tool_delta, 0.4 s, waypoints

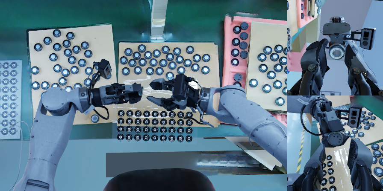R 22 1118 238, -98 9 18, 19 16 97, 40. L -18 1123 245, 98 -2 18, -5 -98 19, 26. Camera 1292, 0 98 20, 100 0 0

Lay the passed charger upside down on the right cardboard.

R498496523501500501498 L501501500500500500487
